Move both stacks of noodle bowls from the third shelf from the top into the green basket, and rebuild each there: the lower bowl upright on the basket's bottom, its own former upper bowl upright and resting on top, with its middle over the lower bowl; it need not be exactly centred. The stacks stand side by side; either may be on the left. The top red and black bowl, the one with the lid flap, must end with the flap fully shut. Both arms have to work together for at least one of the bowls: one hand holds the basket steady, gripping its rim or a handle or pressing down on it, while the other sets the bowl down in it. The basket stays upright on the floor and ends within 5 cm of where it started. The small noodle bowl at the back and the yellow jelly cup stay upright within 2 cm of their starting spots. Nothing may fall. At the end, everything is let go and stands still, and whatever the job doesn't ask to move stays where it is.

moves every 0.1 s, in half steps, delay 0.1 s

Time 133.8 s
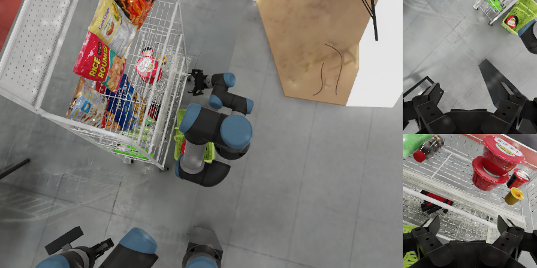C578 R475926417422559521505472596085 L417756212500600500584500554085

R497436528474538531500
R498438525474536531500
R499440522476534530500
R501442517478528529500
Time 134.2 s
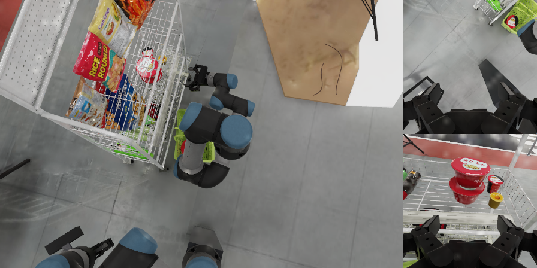C578 R474914422418547531531492595085 L417756212500600500584500554085

R502446514479524527500
R502454510482520523500
R501464508485516520500
R501472506489510516500
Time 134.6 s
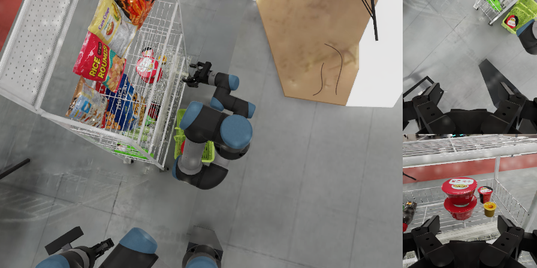C578 R474905424416538537544509590085 L417756212500600500584500554085

R502482504493506509500
R503492501
hold
hold
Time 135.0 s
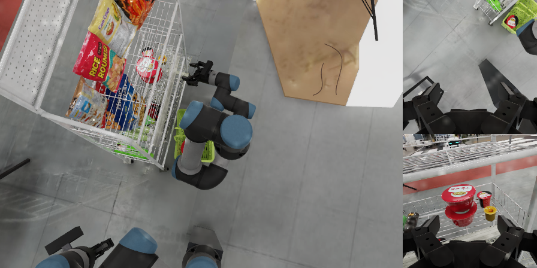C578 R474903424415536538545513588085 L417756212500600500584500554085

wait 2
R497502503
R491506508502498499500
R478514519504496498500
R466520528504494500500
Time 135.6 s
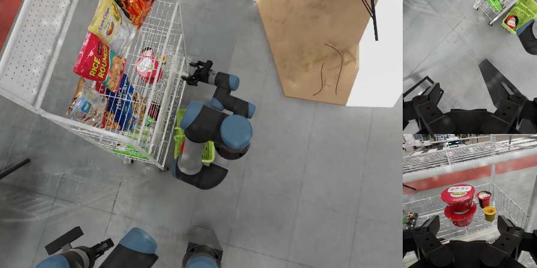C578 R473904425415536538545512589085 L417756212500600500584500554085

R452524534504492500500
R439526535507490501500
R427524534507488501500
R418524531508488503500
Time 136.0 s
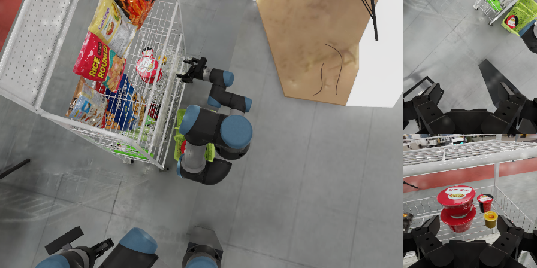C578 R463908431413534535540508591085 L417756212500600500584500554085

R410518528508486503500
R404516520509486505500
R403510512507486506500
R408508503508488508500
